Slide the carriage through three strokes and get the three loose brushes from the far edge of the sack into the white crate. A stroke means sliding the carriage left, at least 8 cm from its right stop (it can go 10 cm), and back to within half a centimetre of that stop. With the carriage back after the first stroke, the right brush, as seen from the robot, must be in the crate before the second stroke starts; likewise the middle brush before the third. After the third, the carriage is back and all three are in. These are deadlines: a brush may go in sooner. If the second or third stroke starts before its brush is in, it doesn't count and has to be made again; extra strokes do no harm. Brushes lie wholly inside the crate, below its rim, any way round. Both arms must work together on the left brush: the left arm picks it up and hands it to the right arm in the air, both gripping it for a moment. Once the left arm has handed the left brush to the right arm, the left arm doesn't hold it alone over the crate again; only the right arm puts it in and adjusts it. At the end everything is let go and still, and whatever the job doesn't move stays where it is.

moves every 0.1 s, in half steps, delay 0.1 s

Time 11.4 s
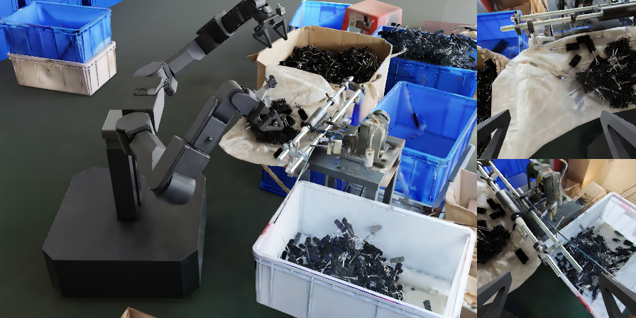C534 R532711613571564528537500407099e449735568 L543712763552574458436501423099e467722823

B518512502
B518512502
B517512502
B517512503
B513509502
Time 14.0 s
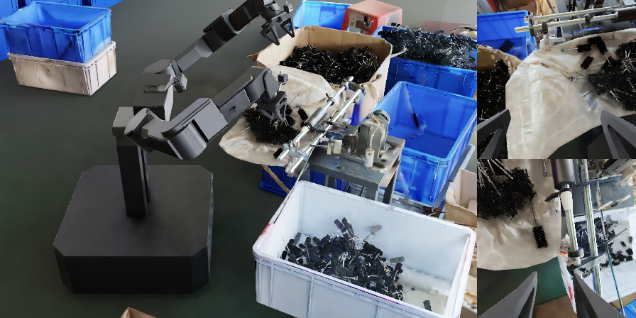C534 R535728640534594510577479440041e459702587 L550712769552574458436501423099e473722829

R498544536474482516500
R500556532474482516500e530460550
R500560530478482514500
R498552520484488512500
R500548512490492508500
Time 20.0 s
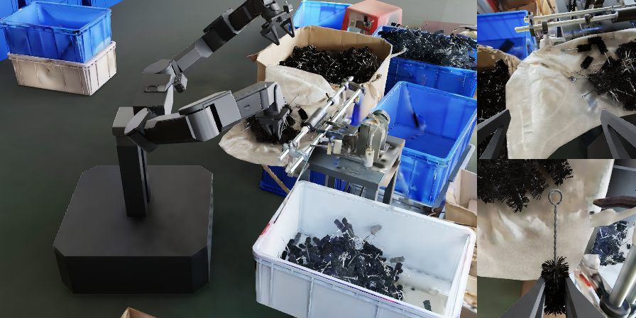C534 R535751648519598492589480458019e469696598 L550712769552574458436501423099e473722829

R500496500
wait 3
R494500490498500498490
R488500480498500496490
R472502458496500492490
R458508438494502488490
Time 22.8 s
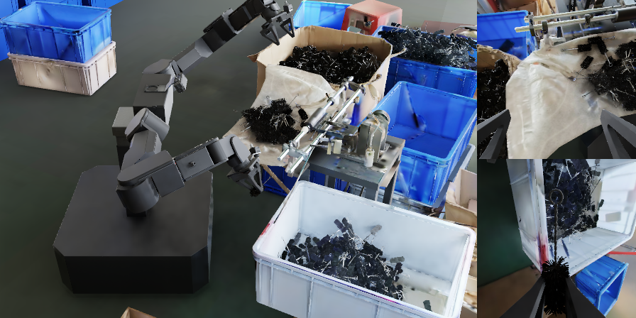C534 R521767594557579477569439461019e427734567 L550712769552574458436501423099e473722829

R544552454498504502490
R528534468e522502500
R528532472498504504490e528502502
R546530470
R556536462
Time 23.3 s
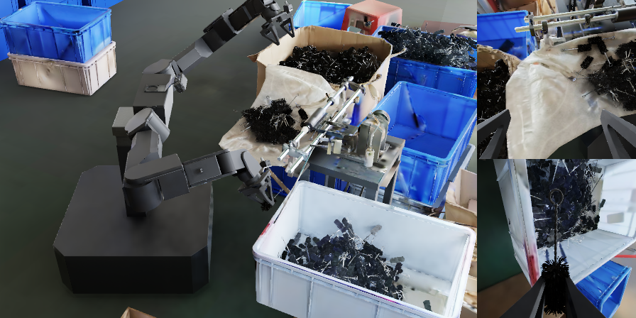C534 R531777586556580477569440460019e433733568 L550712769552574458436501423099e473722829

R536524474
R532534472496504504490
R542540468
R550552460496502506490
R532534470e536508506
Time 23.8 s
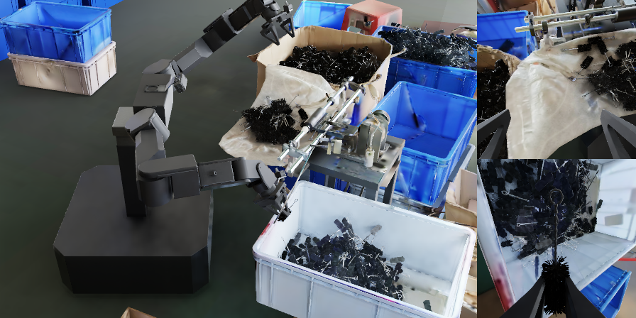C534 R543783581557579477569439461019e443730570 L550712769552574458436501423099e473722829

R530536468e534514506
R542540472
R550546462
R532532476
R524542472
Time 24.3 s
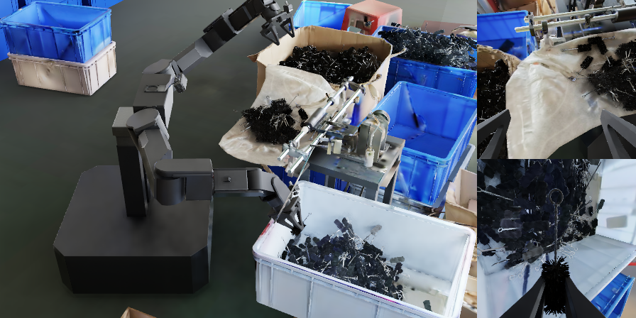C534 R553791575556579476569440460019e454731573 L550712769552574458436501423099e473722829

R530556472
R534572464496502506490
R522548478
R520544476
R526556474
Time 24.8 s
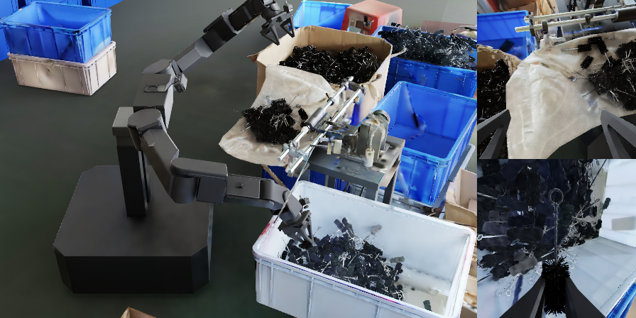C534 R561801570557579477568439460019e464733576 L550712770552574458436501423099e473722829

R526572470496502504490e548536518
R516556478496502504490e532530512
R516538482
R520526484
R518530488
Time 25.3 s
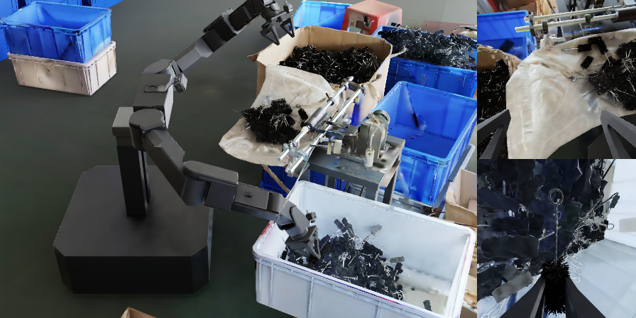C534 R566812565556579476569439460019e471737580 L550712769552574458436501423099e473722829

R510534492
R506528488
R504524488
R504522492
R504522494
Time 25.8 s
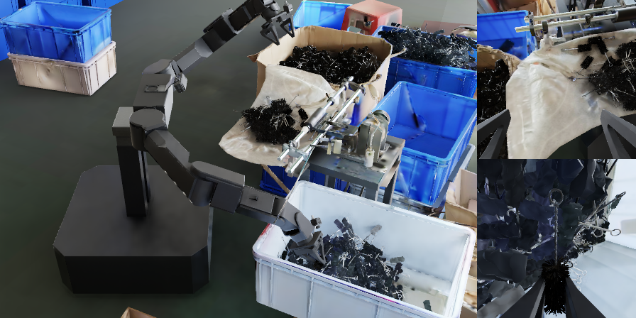C534 R569816564556579476568439459019e476740582 L550712769552574458436501423099e473722829

R504524494
R502526494
R498522494496500504514
R494516496498500504513
R494512496498498502511
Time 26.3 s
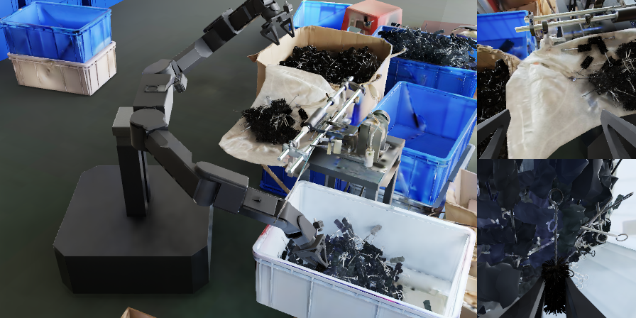C534 R571818563556579476568439459029e478741584 L550712769552574458436501423099e473722829

R496512498
R494512496
R492512496
R494512496
R494510498
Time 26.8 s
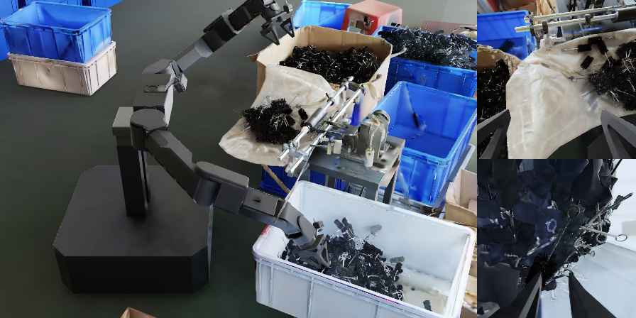C534 R571818563557579476568439460030e478741584 L550712769552574458436501423099e473722829

R494510498
R494510500
R494510500
R494510500
R494510500
R494510500
R494510500
R494510500
R494510500
R494510500
R494510500
R494510500
R488500504
R480490506
R466458516
R456426526
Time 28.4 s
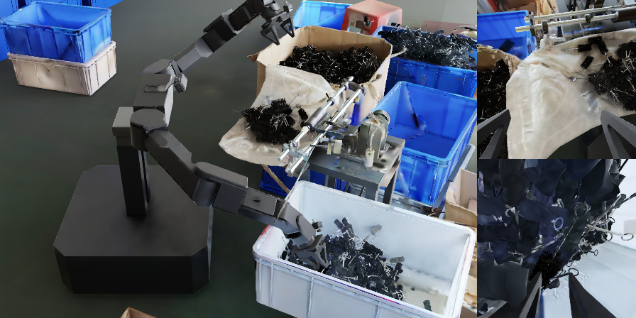C534 R567819563553581473570441461030e474740582 L550712770552574458437501423099e473722829

R458392542506498494500
R458386558508496494500
R454388568506492492500
R446394568506492492500
R434404570506492492500e408500468
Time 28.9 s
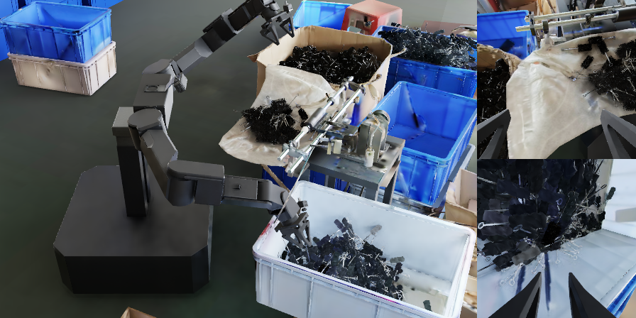C534 R552796570552581472570441460030e456734573 L550712770552574458437501423099e473722829

R430408568506494492500e410508472
R424414574506492492500
R422420572502492492500
R420418576504492492500
R418420572504492492500
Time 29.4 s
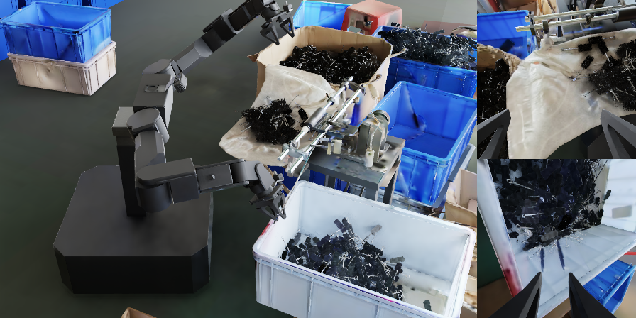C534 R532780583551582473570442458030e437735568 L550712770552574458437501423099e473722829

R424420574502492492500
R428420576500492492500
R448418586500490492500
R460418588500492492500
R482424592500492494500
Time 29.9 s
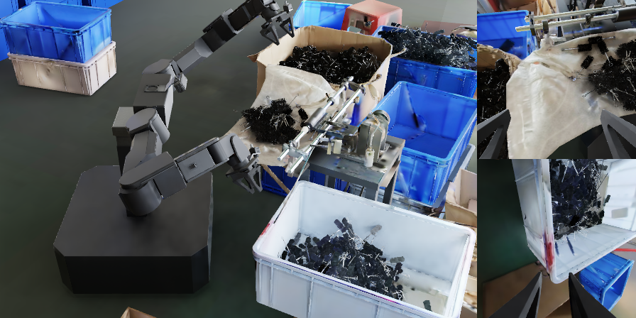C534 R515765598550582474570443457030e430734568 L550712770552574458437501423099e473722829

R500428604498488496500
R512448594496490498500
R514464580494492500500
R510482566498492504500
R516488566498492504500
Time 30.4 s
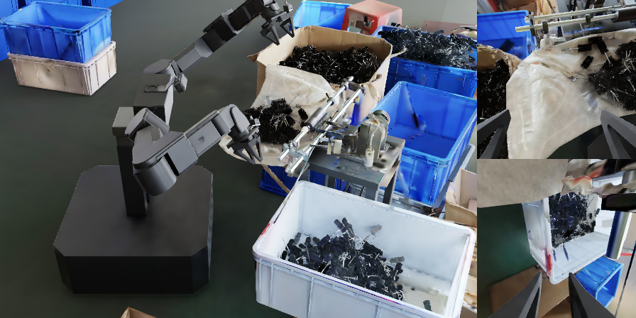C534 R519752618553581475571442460030e440719573 L550712770552574458437501423099e473722829

R524490570
R522490566498494502500e548436542
R526490564500494502507e546434546
R528486560498498502507
R530486556
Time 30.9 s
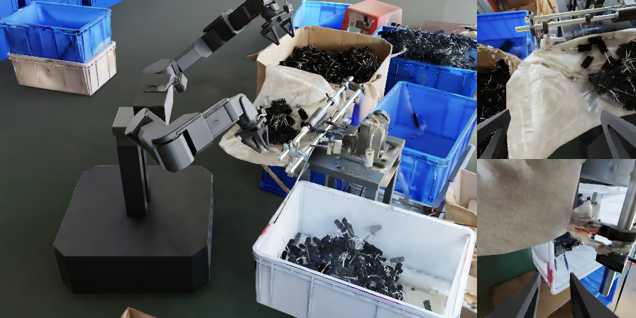C534 R526751634551583476573444462036e453707582 L550712770552574458437501423099e473722829

R532488558
R534494560502498502500
R534490560e542456556
R534486562502496502500e540454560
R534486556
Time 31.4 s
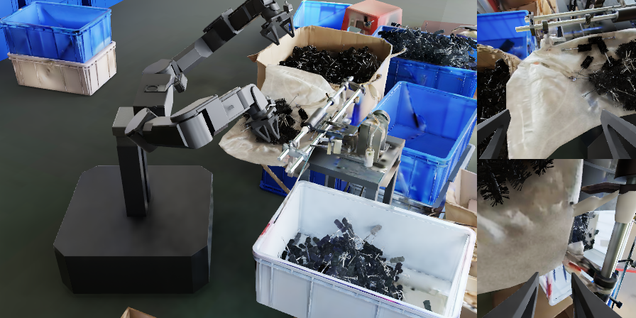C534 R534752648549584477576446464036e466697595 L550712770552574458437501423099e473722829

R534480554
R532486558500500500500
R534490564502498502500
R534488562
R534484562502498500500e528474564
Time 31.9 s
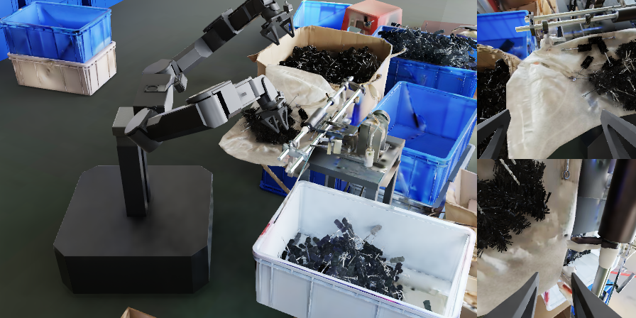C534 R543750662549584475576445465036e476691610 L550712770552574458437501423099e473722829

R536486564e528474570
R536484556498500500500
R534484556
R538490558504500502500
R534490560
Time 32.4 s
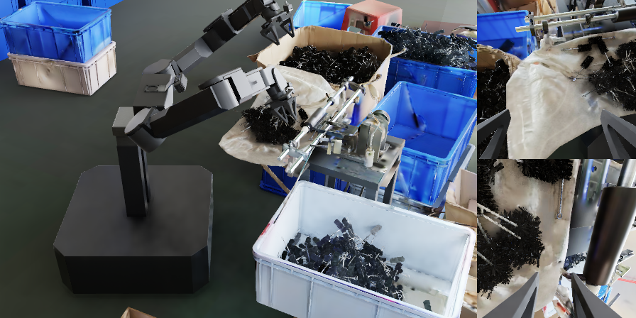C534 R552749676547585475577447465036e484688625 L550712770552574458437501423099e473722829

R534484566
R536484566504500502500e520492572
R532486562e516492570
R540492554
R544502552502500502500
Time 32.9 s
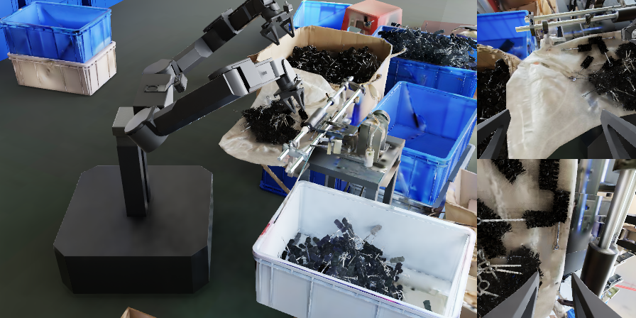C534 R560747691547585476578447466036e490689641 L550712770552574458437501423099e473722829

R542510548
R536510540
R528510526
R526510518
R520510516
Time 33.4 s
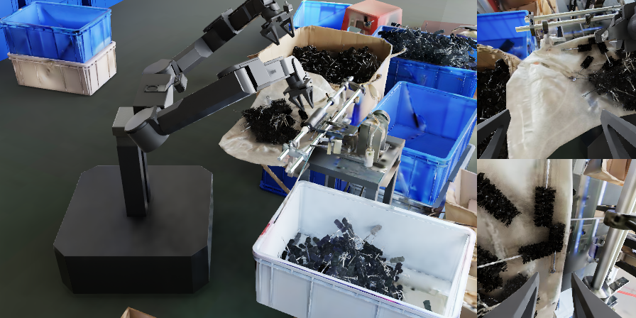C534 R569751699545586477579449465036e496693651 L550712770552574458437501423099e473722829

R516508514
R514504510
R512504508
R512504506
R510506506
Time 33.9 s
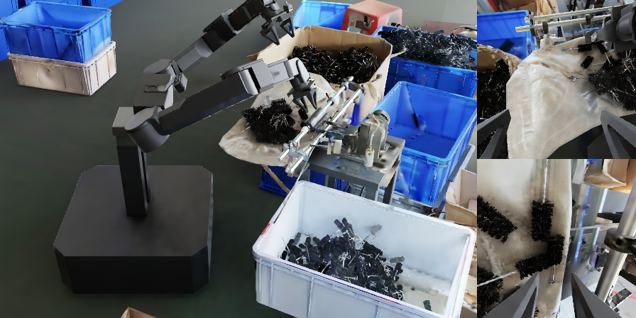C534 R572754701545586477579450465036e498696655 L550712770552574458437501423099e473722829

R510508506
R506504504
R502498502
R502494502
R502494502
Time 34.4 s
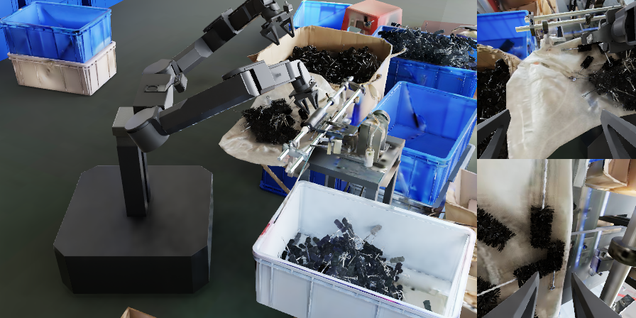C534 R573756702545586477579450465036e499697656 L550712770552574458437501423099e473722829

R500494502
R500496502
R498496502
R500496502
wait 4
R504510496
R510520492
R518540484
R526560476
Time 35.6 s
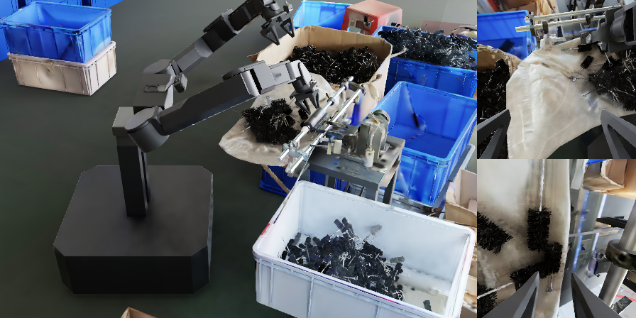C534 R575758702547585478578448466036e500699656 L550712770552574458437501423099e473722829

R522558476500504504500
R518540480500504504500e522538486
R516520486500504500494e518530484
R510516494508504502494
R508510492504502502492
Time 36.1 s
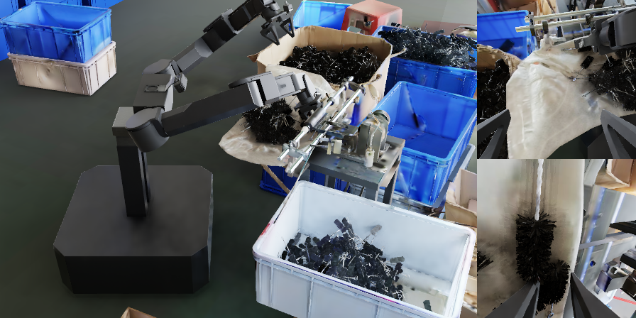C534 R579768699546586476579448467030e504705656 L550712770552574458437501423099e473722829

R508506492504502502495
R508506492
R506508494
R504506494
R506506494
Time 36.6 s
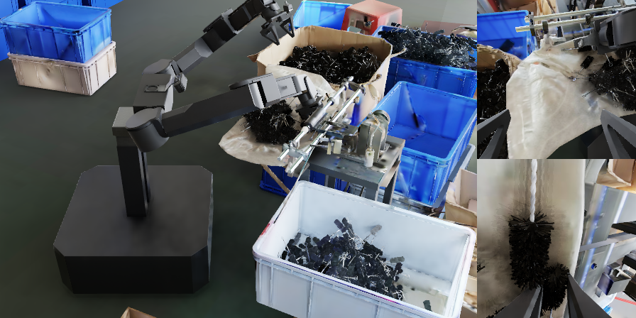C534 R580769698545586476579449467025e505706655 L550712770552574458437501423099e473722829

R504508494502502500475
R504506494502504500475
R500508494502502502483
R500508496504502502483e506512488
R500508494502502502483
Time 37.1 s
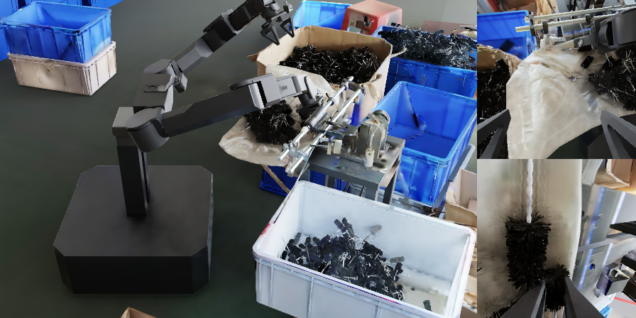C534 R580769698546586477579449466018e505706655 L550712770552574458437501423099e473722829

R496500498
R492490500
R482470508
R476450512
R464428524
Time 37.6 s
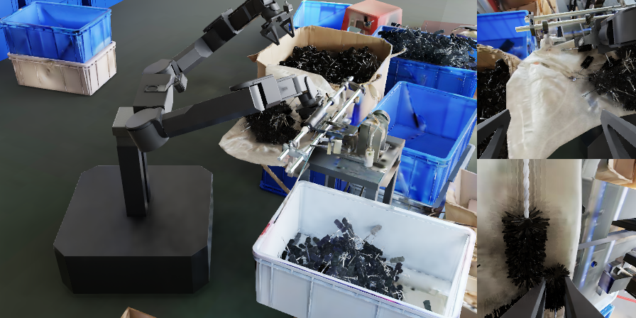C534 R578768697544586475579450465018e504706654 L550712770552574458437501423099e473722829

R460406530
R466422526504496496490
R476446520
R482474512e482472508
R488482508e486476510
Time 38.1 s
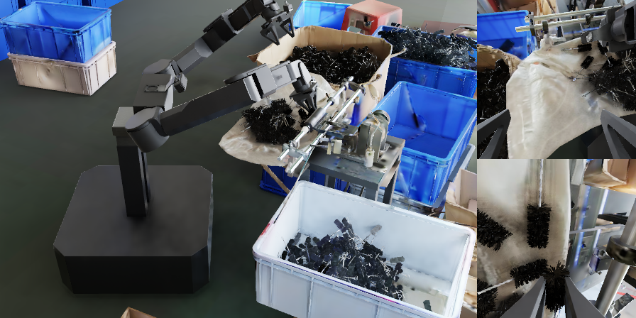C534 R573756702544587478579451463019e501699654 L550712770552574458437501423099e473722829

R494478500494498496490
R492486508
R494488508
R492486510
R494488508
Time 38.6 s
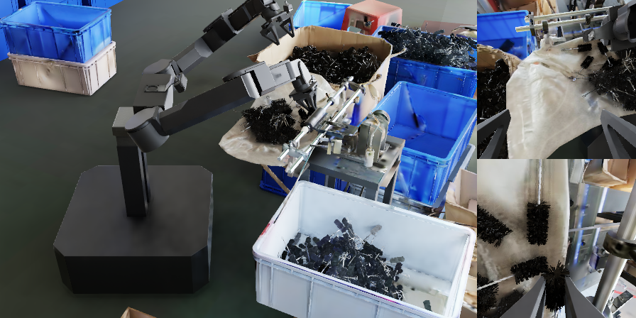C534 R573754701545586477578449464019e500697654 L550712770552574458437501423099e473722829

R496492506
R498498504
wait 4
R490494492
R480492486
R462484468
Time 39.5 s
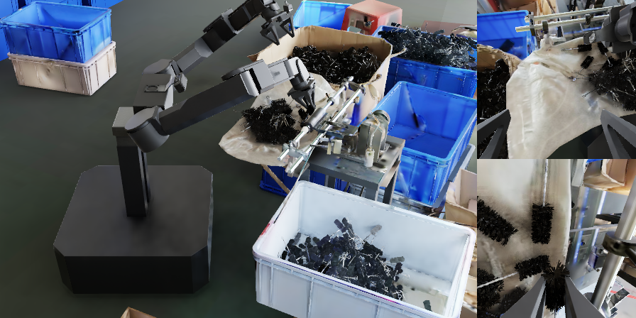C534 R570753702546586477579449466019e498695653 L550712770552574458437501423099e473722829

R452480448502502498490 Le480470502
R460482454 Le474464502
R458488458e468470452 L498498516
R454492452502500500490e464472448 L498500510
R454490446
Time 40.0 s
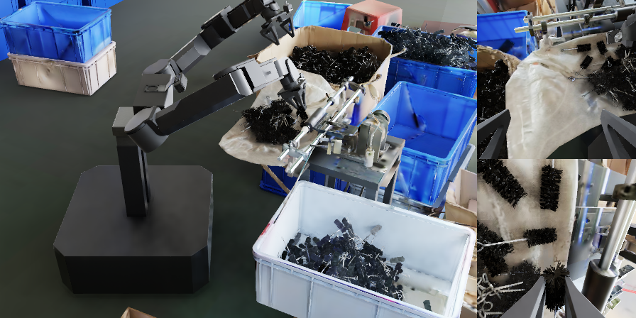C534 R559748692547585477578448465019e491689641 L550712769552574458436501423099e470718829

R460496436500502498490 Le476464500
R460506434 Le472458498
R462506440 L500496510
R466502436500502498490 L500494500
R468504432502502496490
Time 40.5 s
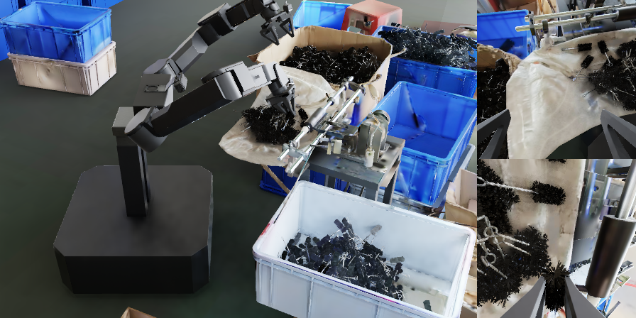C534 R550748679547585477577448464019e483686627 L550712770552575459437501423099e467714829

R468506434 Le482470496
R468506434500502498490 Le480466496
R466506434 L500498510
R468504438500500496490 L500496504
R470504434e464526428 L500500500
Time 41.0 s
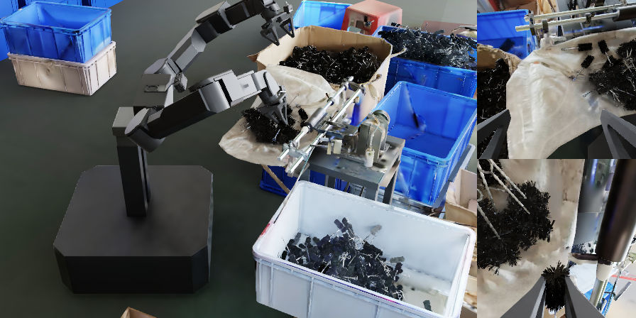C534 R541749664549584477576446463019e474687612 L550713770552575459437501422099e465710829

R466506434e462532426 Le486474494
R468506442504502498490 Le484472494
R468502444 L500500502504502500460
R466500440500500494490 L504504492504506500460
R468504436 L506504490502506500460
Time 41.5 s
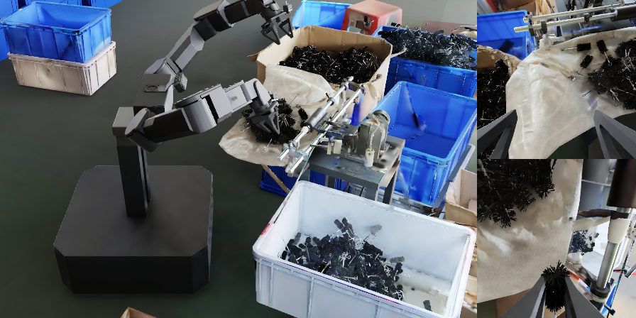C534 R533749649551583477574444463019e464694597 L550712770552575458435502424064e464708828

R466510434e452546434 L510510478506512498476
R466506434500502496490e450552434 L512516468510516498491e512474476
R470504444506502496490 L514518462510516500500e514468472
R468504444 L512518458514518500500
R468498438500502494490 L514508454514524496500
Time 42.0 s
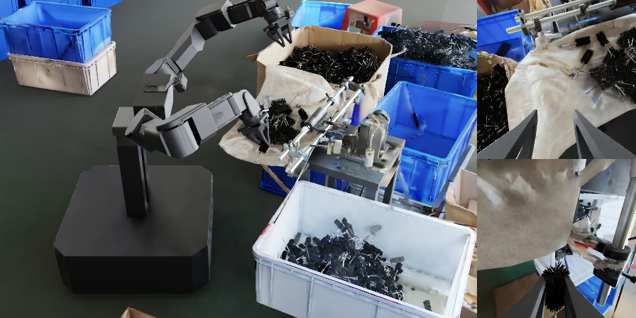C534 R525751635551583478574444463019e451704583 L552716766548577458427509432039e467706825

R470502438502504494490 L516512456512522496500
R470514436 L518518458512520498500
R474514432e446574454 L516524458514522500500e528474462
R474514432502504496490e446578458 L518520456514520498500e526470458
R484522436506504494490 L516518460516520498500
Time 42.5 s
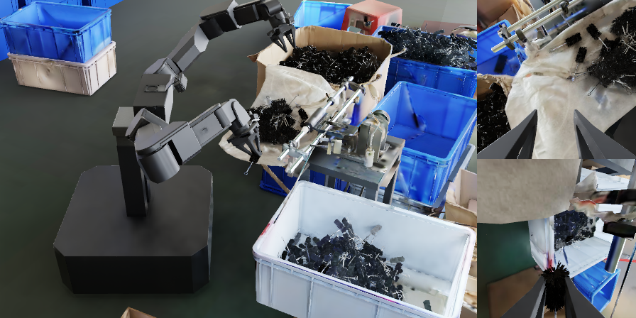C534 R517752619553581477572442463019e438717573 L555720758543581459416519449039e473703819

R486530434 L512508460514522496500
R488530428504504496490 L516512458512520498500
R500538426504506496490 L516518456512520498500
R512544426504510498490 L516520456512522498500
R516550428504508502490 L512516456512522498500e524474450
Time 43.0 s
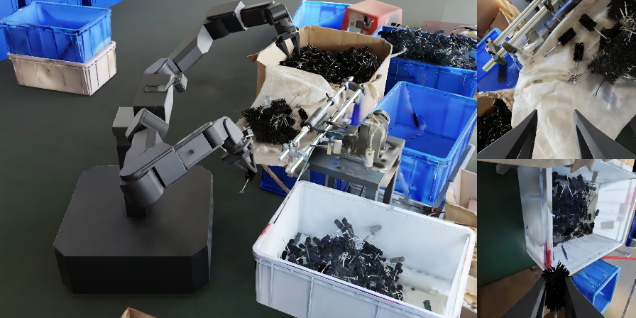C534 R516759605558579478570438464019e428731568 L558723751539584462409528469039e479701812

R510540448504508504490 L510508466508514500500e512472460
R520542448504510502490 L510512472512512500500
R538546450 L510504466510518496500
R540558440502508506490 L512510460512520496500
R526540452500508506490 L508510464508514500500
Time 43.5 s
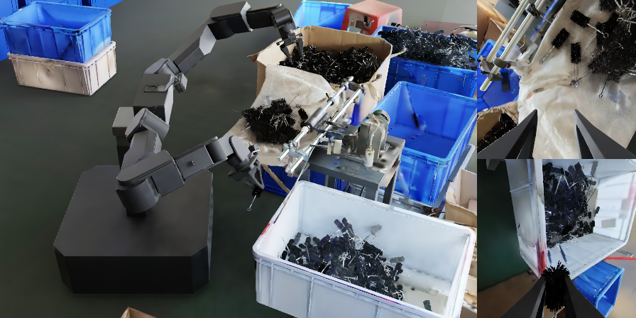C534 R522769595558579479569439462019e427734567 L561725745536586465407533485039e484699804

R534534460498506504490e526500502 L508512464508514500500
R550538462e538498502 L508512464510520498500e520484454
R556546454500506504490 L510516454512522498500e524484444
R540522462500508500490 L508514468512512500500
R540522462498508500490 L508510468508514500500
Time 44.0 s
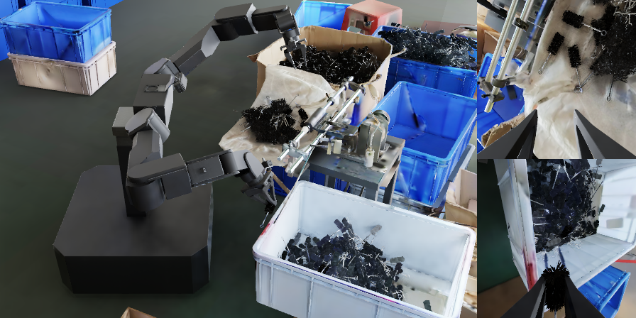C534 R532776589557579478570440461019e435732568 L563728738534588467407536500039e489698795

R548540460 L510516470512518500500
R556550452498506504490 L512520458512520500500
R534538460498506506490 L506510460508516500500
R532538456498508504490 L506506462506514500500
R546544456e544510508 L508510466510518498500
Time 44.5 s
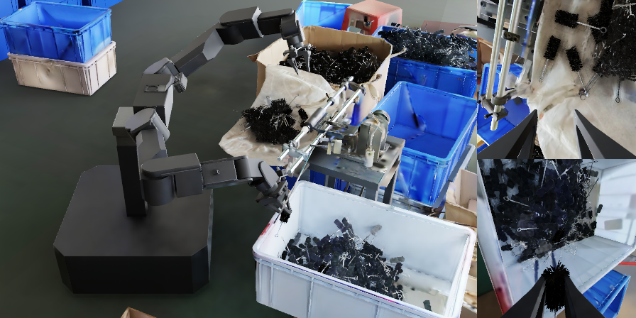C534 R543782584558579480569439461019e445729570 L566731735531591472408537517039e494699787

R552556452496506506490e558510514 L510516454510522498500
R534534464498506502490 L504512458506516500500
R536528460498506500490 L504512458506514500500
R544540462 L508516462510520498500
R550558454496506502490 L510524446510524500500
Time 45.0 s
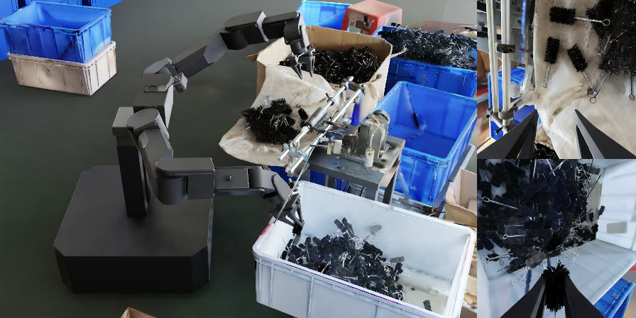C534 R555792578557579480570440461019e454730573 L569735730531592477413537533039e499702780

R530544464496506502490 L504520452504516502500
R520550460496506504490 L504552454502514502500
R512534468496504502490 L502536476504510500500
R500528470494506506490 L484518466496512508500
R496512484 L488468486504506500500e490458486
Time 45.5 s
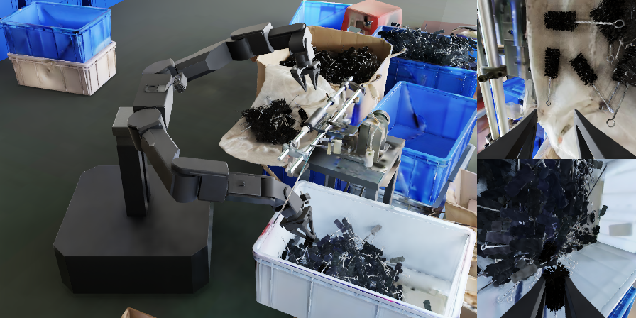C534 R561799575557579479569440461019e464732577 L572745724528593477415535540039e504708773

R514532476 L496476472508512496500e484440464
R524550470496502504490 L500502458510520500500e488442444
R526538468496504502490 L490496454510518500500e494460452
R516542468496506504490 L494512460510512498500e508492474
R512540464496506502490 L496530472504508502500e512502490
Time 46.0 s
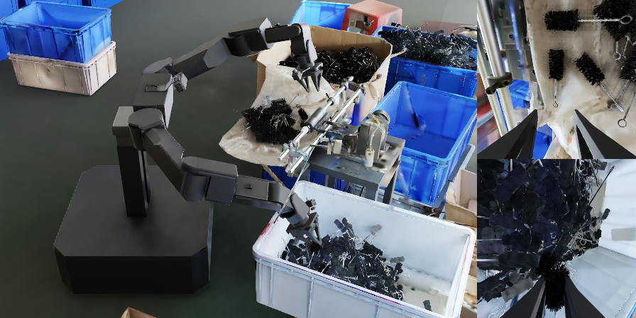C534 R567806574558579480569440461019e471734580 L575744721530593481420536548039e502702767

R510540466496506504490 L494536474502508504500
R508534472496504504490 L492530476506508504500
R506528474496504502490 L492522476506508504500e500482478
R502526474496504502490 L490518472504508504500e496476474
R500524474496502504490 L492516486510506500500e496476478
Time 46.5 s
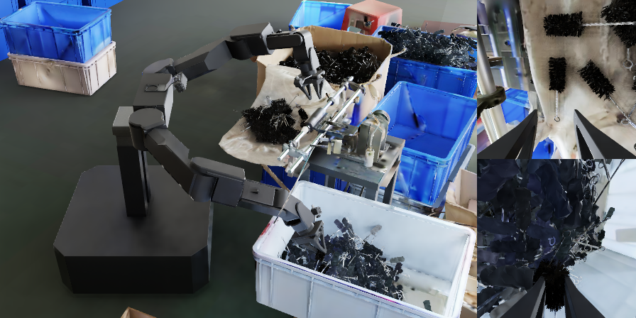C534 R571812572557579479569440460019e476736583 L577753719528594480420534549039e504704765

R502522476494502504490 L490502484506506500500e494474486
R502522476494504502490 L488504486504506502500
R500524478 L492508482504506500500e496478484
R496520478 L488506482504506502500e494474482
R494514478496504502514 L484502488508504502500
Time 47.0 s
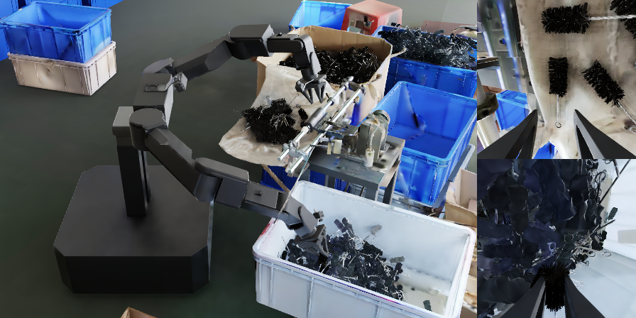C534 R573815570557579478569440460019e479738585 L578756719528594480420535550039e503703763

R492510482496502502513 L484492482504506502500
R492512482498502502511 L486492482504506502500
R492512482 L486494484504504500500
R492512482 L486492482502506502500e498480492
R492508486 L490494492504504500500
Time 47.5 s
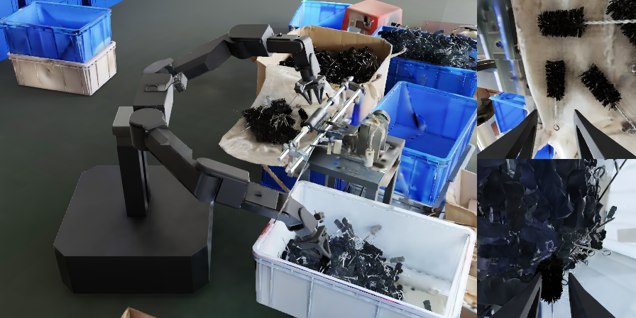C534 R573815569557579478568439460029e479738585 L577755717528594480421534551039e503702761

R492508492 L494498494
R494506494 L498498498
R494506496
R494506496
R494506498
